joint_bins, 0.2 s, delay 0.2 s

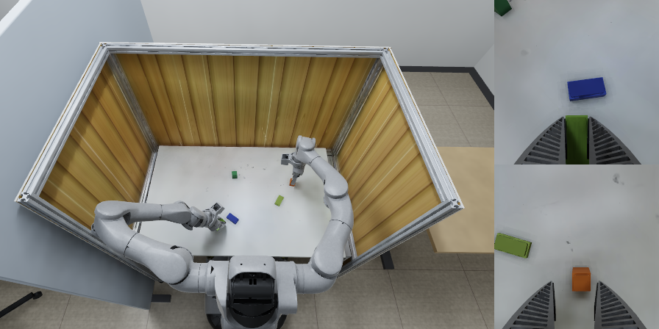R joints 15 -31 -104 -56 18 -35 70, 616 -258 84, -1 0 -100, 98 -21 -1, 57. L joints -44 68 154 -138 -92 27 27, 361 148 54, 29 -28 -92, -70 -72 0, 29. Camera -135 21 1416, 53 -1 -85, 1 -100 1

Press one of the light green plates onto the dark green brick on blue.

128 128 128 128 128 128 128 123 137 112 112 142 99 117 140 0
